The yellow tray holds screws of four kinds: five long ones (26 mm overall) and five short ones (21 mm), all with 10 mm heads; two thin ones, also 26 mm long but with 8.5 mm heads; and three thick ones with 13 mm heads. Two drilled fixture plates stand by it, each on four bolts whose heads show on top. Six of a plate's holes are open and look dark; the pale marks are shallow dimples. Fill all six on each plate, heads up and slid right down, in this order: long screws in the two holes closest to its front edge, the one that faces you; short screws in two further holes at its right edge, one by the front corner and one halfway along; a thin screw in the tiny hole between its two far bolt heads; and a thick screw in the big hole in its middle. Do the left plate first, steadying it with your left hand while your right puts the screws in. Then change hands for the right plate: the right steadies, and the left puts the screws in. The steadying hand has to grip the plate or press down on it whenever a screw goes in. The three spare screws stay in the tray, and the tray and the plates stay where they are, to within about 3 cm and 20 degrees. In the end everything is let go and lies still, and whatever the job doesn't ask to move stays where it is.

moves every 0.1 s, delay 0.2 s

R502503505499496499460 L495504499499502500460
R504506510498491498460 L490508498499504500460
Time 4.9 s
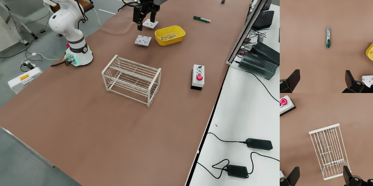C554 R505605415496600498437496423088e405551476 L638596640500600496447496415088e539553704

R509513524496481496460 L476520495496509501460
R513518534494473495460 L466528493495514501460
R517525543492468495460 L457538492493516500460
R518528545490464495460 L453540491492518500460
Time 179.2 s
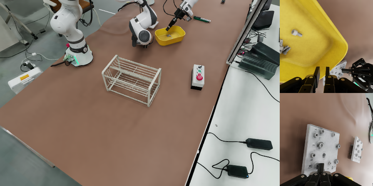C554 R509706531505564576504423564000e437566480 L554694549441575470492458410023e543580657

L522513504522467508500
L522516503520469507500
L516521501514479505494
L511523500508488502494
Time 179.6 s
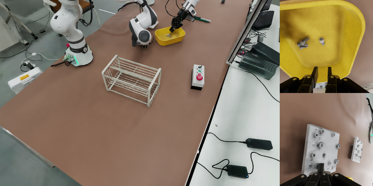C554 R509706531505564576504423564000e437566480 L563699551447579468544493410023e543582656

L506516498503494501500
L503509499
hold
hold
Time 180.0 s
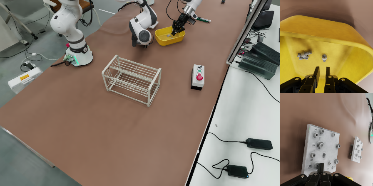C554 R509706531505564576504423564000e437566480 L566706551449580468553500415016e544585654

hold
hold
L501506499500501500500
L501513499
L500515500500502500500
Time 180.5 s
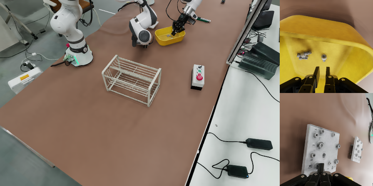C554 R509706531505564576504423564000e437566480 L566707551449580468553500415016e544586653

L500512500
L501508499
L500509499
L500508499
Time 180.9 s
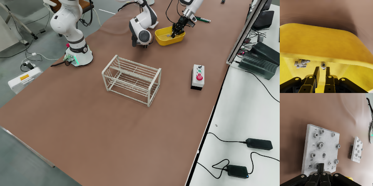C554 R509706531505564576504423564000e437566480 L566713551449580469551500414016e545589651

L500505499
L500502499
L500502499
hold
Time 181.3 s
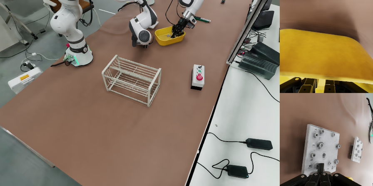C554 R509706531505564576504423564000e437566480 L566715551449580469551500414016e545591651

hold
hold
hold
L500500500500500500484
L500500500500500500484
